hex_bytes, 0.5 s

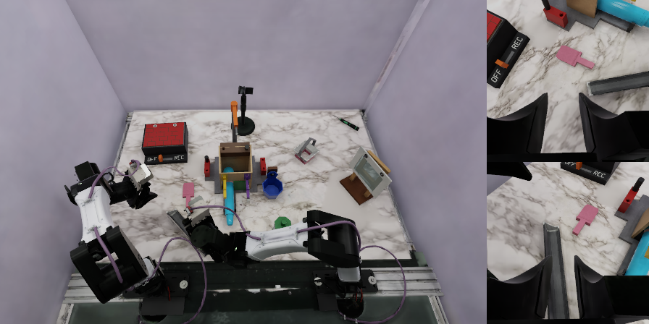R -149 828 332, -59 30 75, 79 1 61, 29. L -292 797 422, 65 51 56, 59 13 -80, 41. Camera 954, 1 83 56, 100 -2 0

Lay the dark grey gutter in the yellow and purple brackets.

6BD73D8F98938347A6AB680C8047F6800800800853
